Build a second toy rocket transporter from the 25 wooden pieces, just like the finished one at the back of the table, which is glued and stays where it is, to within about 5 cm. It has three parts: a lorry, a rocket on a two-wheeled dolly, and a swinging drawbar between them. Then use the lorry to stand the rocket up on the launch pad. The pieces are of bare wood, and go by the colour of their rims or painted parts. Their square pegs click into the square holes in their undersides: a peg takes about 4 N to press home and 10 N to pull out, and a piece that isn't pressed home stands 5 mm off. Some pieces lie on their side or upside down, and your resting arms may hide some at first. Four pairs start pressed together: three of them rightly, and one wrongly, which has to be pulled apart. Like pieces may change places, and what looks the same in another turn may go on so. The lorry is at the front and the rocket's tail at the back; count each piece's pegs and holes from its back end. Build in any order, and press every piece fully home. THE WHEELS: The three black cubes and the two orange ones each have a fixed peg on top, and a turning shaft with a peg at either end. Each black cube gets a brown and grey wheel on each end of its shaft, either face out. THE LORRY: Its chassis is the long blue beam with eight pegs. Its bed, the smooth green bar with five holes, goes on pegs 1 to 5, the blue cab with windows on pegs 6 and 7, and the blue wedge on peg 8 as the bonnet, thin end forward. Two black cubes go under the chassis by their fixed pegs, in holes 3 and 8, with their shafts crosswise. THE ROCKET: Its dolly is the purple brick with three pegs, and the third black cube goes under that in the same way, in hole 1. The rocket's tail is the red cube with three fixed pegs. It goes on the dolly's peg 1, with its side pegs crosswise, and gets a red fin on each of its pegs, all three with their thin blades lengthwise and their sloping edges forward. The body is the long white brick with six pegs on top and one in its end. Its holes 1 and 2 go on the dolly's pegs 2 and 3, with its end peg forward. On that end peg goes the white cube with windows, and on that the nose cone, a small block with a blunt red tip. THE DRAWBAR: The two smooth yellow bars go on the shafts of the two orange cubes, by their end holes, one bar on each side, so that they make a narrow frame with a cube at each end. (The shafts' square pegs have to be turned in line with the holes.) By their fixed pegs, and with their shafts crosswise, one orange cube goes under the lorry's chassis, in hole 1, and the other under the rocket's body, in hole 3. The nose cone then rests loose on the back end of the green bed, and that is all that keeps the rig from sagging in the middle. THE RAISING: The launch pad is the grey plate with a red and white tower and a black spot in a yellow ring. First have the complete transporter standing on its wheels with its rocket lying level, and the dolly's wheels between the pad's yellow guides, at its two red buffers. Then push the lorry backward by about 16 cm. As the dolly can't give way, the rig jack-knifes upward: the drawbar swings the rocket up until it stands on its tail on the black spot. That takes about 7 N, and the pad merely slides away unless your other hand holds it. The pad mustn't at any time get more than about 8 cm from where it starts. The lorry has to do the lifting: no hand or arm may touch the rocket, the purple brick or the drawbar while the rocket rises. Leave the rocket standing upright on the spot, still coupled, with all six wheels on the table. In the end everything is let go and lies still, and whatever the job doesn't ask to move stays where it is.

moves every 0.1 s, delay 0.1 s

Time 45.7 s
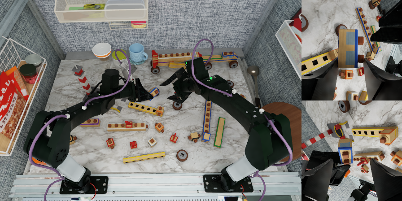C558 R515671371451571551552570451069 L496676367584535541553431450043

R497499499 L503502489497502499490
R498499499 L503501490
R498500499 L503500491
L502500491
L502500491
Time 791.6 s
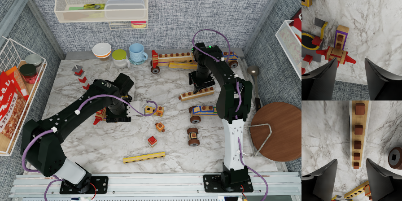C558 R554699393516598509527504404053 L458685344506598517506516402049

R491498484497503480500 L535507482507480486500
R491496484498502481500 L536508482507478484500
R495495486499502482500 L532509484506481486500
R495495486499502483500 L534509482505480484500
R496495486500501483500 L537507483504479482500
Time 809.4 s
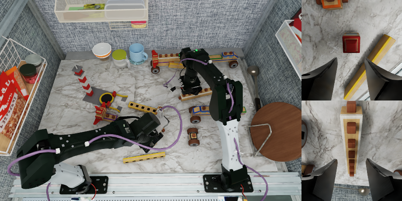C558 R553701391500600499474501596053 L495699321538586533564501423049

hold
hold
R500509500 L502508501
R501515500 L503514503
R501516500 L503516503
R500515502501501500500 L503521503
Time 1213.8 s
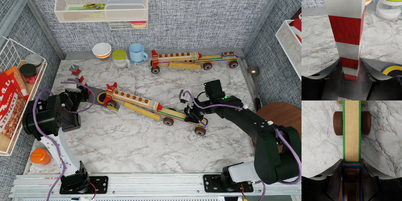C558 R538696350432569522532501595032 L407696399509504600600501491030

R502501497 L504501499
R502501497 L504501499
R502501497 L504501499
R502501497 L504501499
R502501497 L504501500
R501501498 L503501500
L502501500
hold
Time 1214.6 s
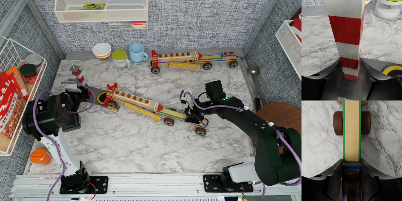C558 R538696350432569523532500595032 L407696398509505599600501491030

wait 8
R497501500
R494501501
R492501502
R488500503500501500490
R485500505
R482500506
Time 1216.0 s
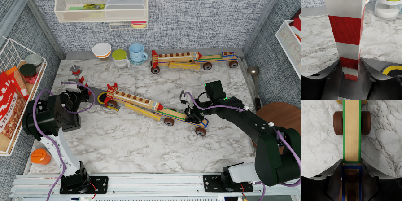C558 R538696350432569523533501594032 L407696398510505599599501490030

R479500507500501500490
R477501508
R475500509
R475500510
R475500510
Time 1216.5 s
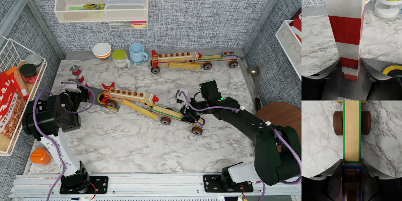C558 R533696351432569525534500594032 L407696398510505599599501490030

R475500510
R476500510
R477500509
R480500509
R484500507
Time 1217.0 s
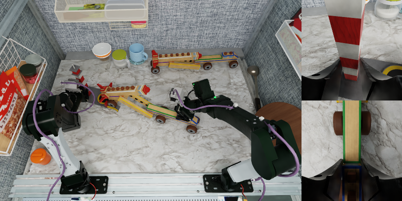C558 R527696353432569524534500594032 L407696398510505599599501490030

R484500507
R484500507
R483500508
R483500508
R486500507
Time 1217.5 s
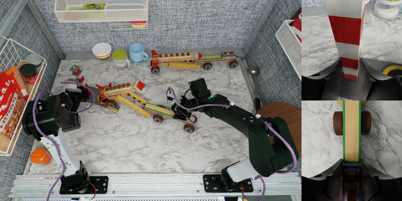C558 R524696354432569524534500594032 L407696398510505599599501489030

R488500506
R490500505
R491500505
R491500505
R491500505
R491500505
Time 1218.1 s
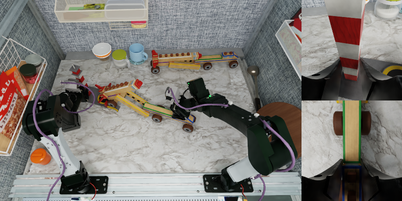C558 R523696355432569524534500594032 L407696398510505599599501489030

R491500505
R493500504
R497500502
hold
hold
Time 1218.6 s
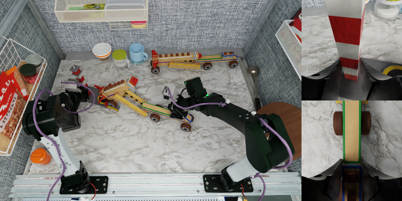C558 R521696355432569524533500594032 L407696398511505599599501489030

hold
R495500502
R489500504
R483500507
R479500508
R479500509
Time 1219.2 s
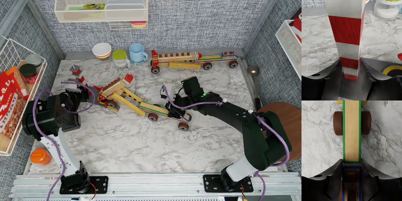C558 R517696357432569524533500594032 L407696398511505599599501489030

R479500509
R480500509
R482500509500502500490
R484500508
R487500508
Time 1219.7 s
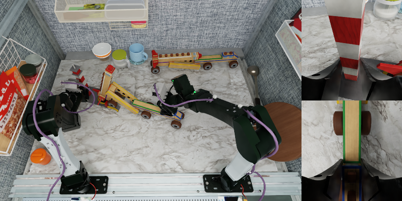C558 R508696360432569524533500594032 L408696398511505599599501489030

R492500506
R494500505
R495500505
R496500505
R495500505
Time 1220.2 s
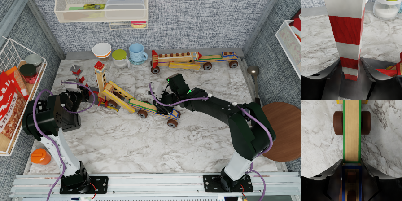C558 R504696361432569524534500594032 L408696398511505599599501489030

R496500505
R497500504
R498500504
R499500504
R500500503
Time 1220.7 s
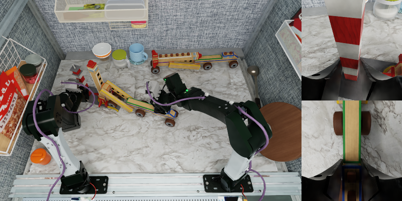C558 R502696362432569524534500594032 L408696398511505599599501489030

R501500503
R502500503
R502500503
R502500503
R502500503
R502500503
R502500502
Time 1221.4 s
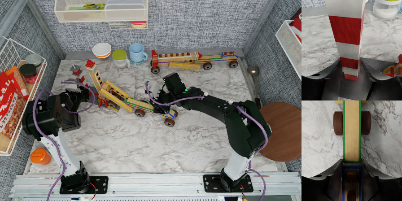C558 R501696362432569524534501594032 L408696398511505599599501489030

R502500502
R502501502
R502500502
R502500502
R502500502
R502500502
R502500502500501500518 L500500500500500499520
R502500502500501500518 L500500500500500499520
R502500502500501500518 L499499500501500500516
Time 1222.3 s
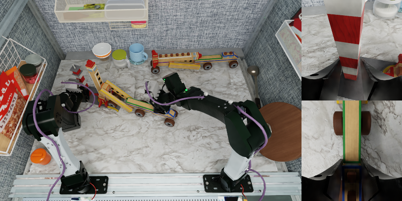C558 R502697362432570523534502594039 L408697398512506599599500488041

R500495505503500501500 L496494501503499500500
R498489508506500503500 L495491501504499501500
R497488509506500503500 L495491501504499501500
R498488509506500503500 L495490502505499501500
R500480508506499503500 L495489502505499501500
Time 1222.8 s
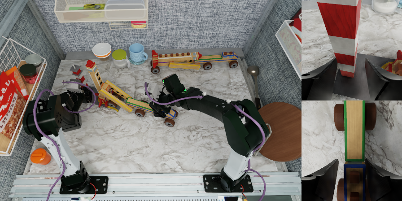C558 R503699360434572521535505594049 L409699398513509599599499488049

R502471506506499503500 L495488502505499501500
R504463504506499503500 L494488496505499501500
R503454505508499504500 L493487490506499502500
R504447504508499505500 L492484481506499502500
R505445505509498505500 L490478477507499502500
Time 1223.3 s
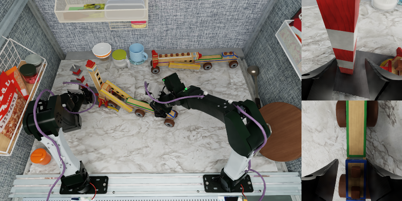C558 R504697359436574519535506593050 L410701396512512599599498488049

R503454506508498505500 L491471483509500503500
R502460506508498505500 L491465486511500503500
R501465505507498505500 L491463489511500503500
R500465505507497505500 L491466488510500503500
R498463507509497505500 L491467491510500503500
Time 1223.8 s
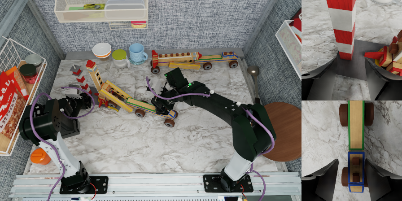C558 R505690358436574519536507593050 L409701389512513598599497488049

R497457508509497506500 L491467491509500503500
R497453507509497506500 L492469488508500502500
R497457507509497506500 L492473490507500502500
R498463506509497506500 L492475494508500502500
R499470505509497505500 L493481498507500502500
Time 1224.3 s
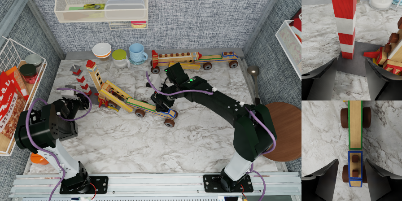C558 R505684359436574520536506593050 L408695385512510599599498488049

R499474505508497505500 L494484498506500502500
R498474506509497506500 L494485498506500502500
R497473507509497506500 L494485498506500502500
R497473508510497506500 L493484499506500502500
R497473507510497506500 L493484499506500502500
R497473508510497506500 L493483499507500502500
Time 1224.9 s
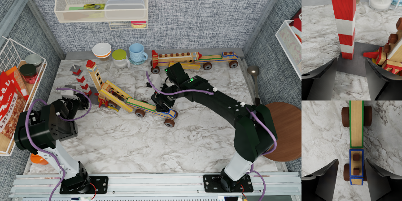C558 R506684358436575519536507593050 L408695385512510599599498488049

R497473508510497506500 L493483499507499503500
R497473508510497506500 L492482499507499503500
R497473508510497506500 L492482499507499503500
R497473508510497506500 L492482499507499502500
R497474507509498506500 L492482499507499502500
R496480507507498505500 L492482499507499502500
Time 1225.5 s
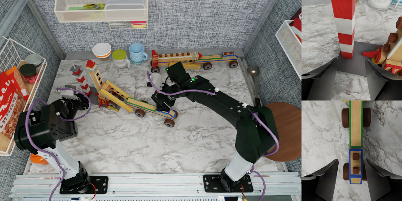C558 R506681359435573521535504594050 L409695385513511599599498488049

R496489506504499504500 L492482499507499503500
R496496505502499502500 L492482499507499503500
R497500504 L493482500507499503500
R497500504 L495482500507500502500
R497500504 L496482500507500502500
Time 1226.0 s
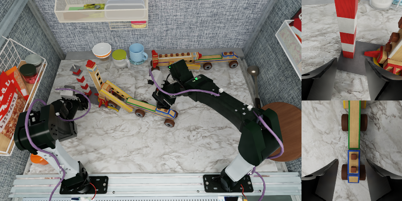C558 R506677359433570523534502594050 L408695385512511599599498488049

R497500504 L496482500507500502500
R497500504 L496482500507500503500
R497500503 L496482501507500503500
R498500503 L496482501507500503500
R499501502 L496482501507500502500
R499502502 L496482501507500502500
R499502501 L496482501507500502500
